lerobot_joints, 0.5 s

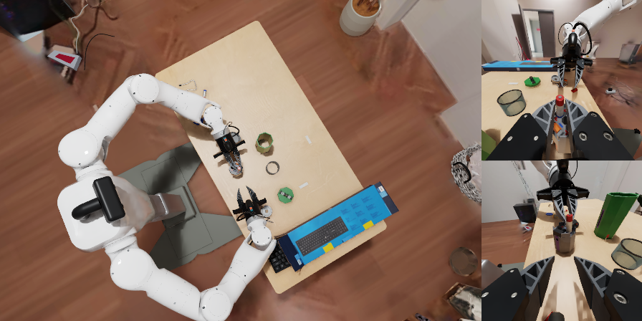R joints -24 -34 -12 -77 56 -15 49, 423 -119 69, 7 86 -51, 100 -9 0, 36. L joints 11 -57 36 -70 -80 -28 -40, 445 -21 100, 4 -94 -33, -100 -4 1, 13. Camera 388 -162 1407, 6 12 -99, 90 -43 0
{"right_j1.pos": -23.6, "right_j2.pos": -34.1, "right_j3.pos": -11.9, "right_j4.pos": -76.9, "right_j5.pos": 55.9, "right_j6.pos": -15.3, "right_j7.pos": 48.7, "right_grip.pos": 43, "left_j1.pos": 10.8, "left_j2.pos": -56.9, "left_j3.pos": 35.7, "left_j4.pos": -70.5, "left_j5.pos": -79.6, "left_j6.pos": -28.0, "left_j7.pos": -40.2, "left_grip.pos": 16}

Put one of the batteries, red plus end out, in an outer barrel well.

{"right_j1.pos": -23.6, "right_j2.pos": -34.1, "right_j3.pos": -11.9, "right_j4.pos": -76.9, "right_j5.pos": 55.9, "right_j6.pos": -15.3, "right_j7.pos": 48.7, "right_grip.pos": 42, "left_j1.pos": 11.8, "left_j2.pos": -57.6, "left_j3.pos": 35.6, "left_j4.pos": -69.1, "left_j5.pos": -79.8, "left_j6.pos": -28.5, "left_j7.pos": -40.6, "left_grip.pos": 0}
